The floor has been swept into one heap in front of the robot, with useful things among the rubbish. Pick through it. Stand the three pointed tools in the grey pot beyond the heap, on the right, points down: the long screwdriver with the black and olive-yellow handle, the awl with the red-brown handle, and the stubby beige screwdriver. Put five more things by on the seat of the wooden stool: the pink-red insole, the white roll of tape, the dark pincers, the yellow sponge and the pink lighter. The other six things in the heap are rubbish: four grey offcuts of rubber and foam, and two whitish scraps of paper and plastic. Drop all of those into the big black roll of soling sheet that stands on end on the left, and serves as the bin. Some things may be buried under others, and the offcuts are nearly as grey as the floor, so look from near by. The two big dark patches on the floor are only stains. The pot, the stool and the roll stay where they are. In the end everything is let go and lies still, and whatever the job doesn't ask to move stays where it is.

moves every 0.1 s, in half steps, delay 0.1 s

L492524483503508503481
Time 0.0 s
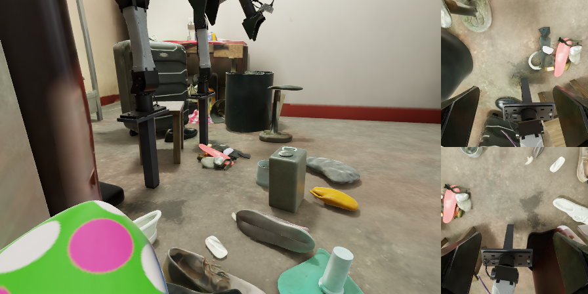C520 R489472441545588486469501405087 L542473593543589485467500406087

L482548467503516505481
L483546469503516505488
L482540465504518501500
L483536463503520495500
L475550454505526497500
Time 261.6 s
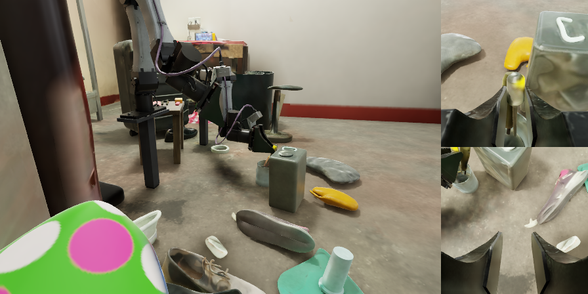C520 R500543430584554506506501400035 L553583472589501454454497411020

L477542507
L480524503
L481510496493500497490
L480506492493500497490
L478506495
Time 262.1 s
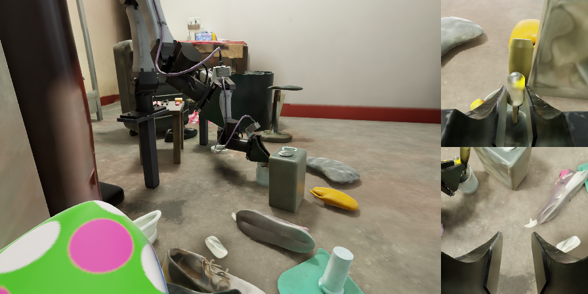C520 R500543430584554506506501400035 L551594476589502454454499411020

L480504494
L481504496
L483504498
L481506498
L481506498
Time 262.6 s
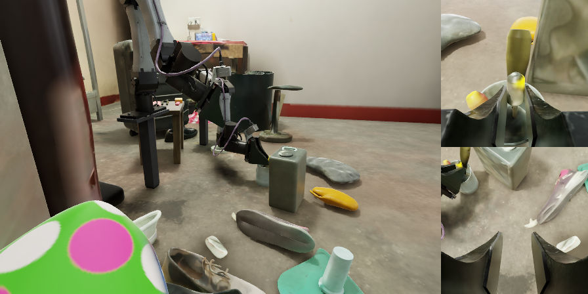C520 R500543430584554506506501400035 L550596476588501453453498412020

L483506498
L483504498
L483504498502500500516
L483506498502500500516
L483506498502500500515
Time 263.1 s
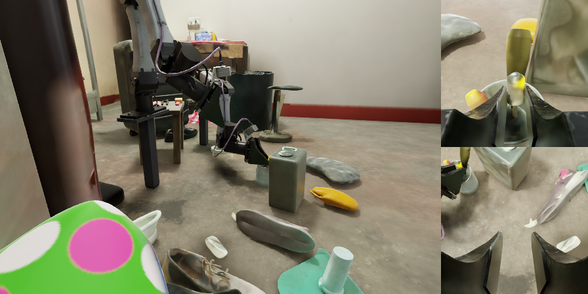C520 R500543430584554506506501400035 L550596475588500453453497412027

L487506499
L492506502
L497506503
L499506504
L499506504
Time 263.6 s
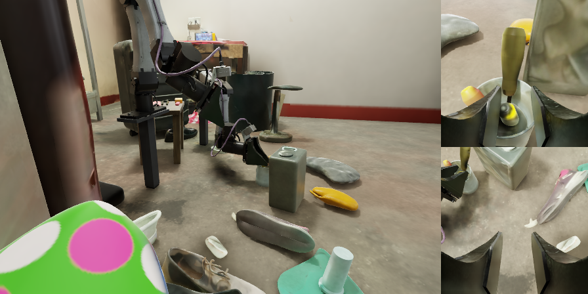C520 R500543430584554506506501400035 L548596475589500453453496412035

L498506502
L498506502
L498506502
L498506502
L498506502
L498506502
L498506502
L498506502
L498506502
L498506502
L498504502
L498504502
L498506502
L498506502
L500504502
L500504502
L498504502
L498504502
L498504502
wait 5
L495472503
L487440507
L476420530512504508500
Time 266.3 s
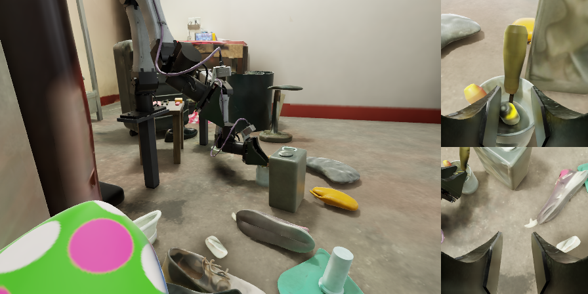C520 R500543430584554506506501400035 L548596476589500454454497412035

L471402546515508511500
L484404555513508513509
L489410542506512515509
L496418519497512513505
L501426520497512515500
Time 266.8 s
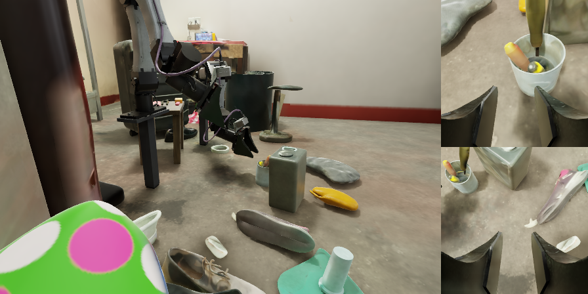C520 R500543430584554506506501400035 L536594495583524450446515417043

L501428524498512517500
L506428515495510513500
L505428513497510515500
L504432516500512518500
L506434507497510515500
